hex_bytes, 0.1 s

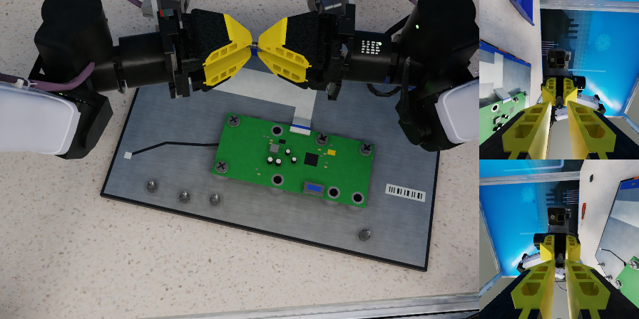R 43 544 356, -99 -1 11, -1 100 -2, 13. L 12 544 357, 98 2 20, 1 -100 5, 22. Camera 711, 2 93 37, 100 -2 0

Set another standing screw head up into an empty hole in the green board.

7E580E7A071A809811FFF7DE7D07B08CF7CF885C31
